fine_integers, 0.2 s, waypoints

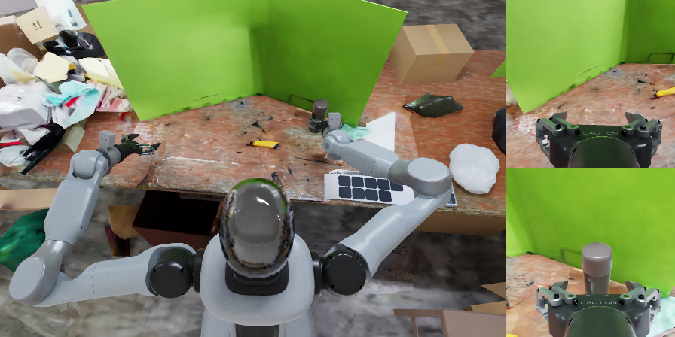R 731 -279 868, 85 0 -53, 0 -100 0, 100. L 540 436 956, 76 -33 -56, -40 -92 -1, 101. Camera -161 -5 1913, 51 2 -86, 2 -100 -1
73126,-27870,86756,-27436,56,-15254,10011,53997,43551,95567,25620,-5438,13683,10100

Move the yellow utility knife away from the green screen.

72675,-25830,85956,-27295,-1925,-14562,9993,53997,43551,95566,25620,-5438,13682,10100
